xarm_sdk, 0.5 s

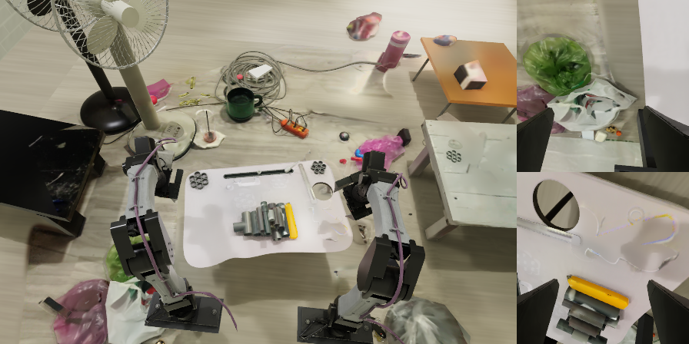R 361 -248 130, 31 -4 -95, -85 -45 -26, 86. L 323 371 124, 29 10 -95, 1 -99 -10, 87. Camera -110 21 985, 55 3 -84, 9 -100 2
right.set_servo_cartesian([361.4, -247.7, 130.4, -164.6, -10.2, -65.0])
right.set_gripper_position(845)
left.set_servo_cartesian([322.6, 370.6, 124.3, -174.0, -16.8, -1.0])
left.set_gripper_position(846)

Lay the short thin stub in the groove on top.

right.set_servo_cartesian([361.3, -247.7, 130.2, -164.7, -10.2, -65.1])
right.set_gripper_position(848)
left.set_servo_cartesian([318.3, 375.3, 126.8, -173.6, -17.7, 1.0])
left.set_gripper_position(850)
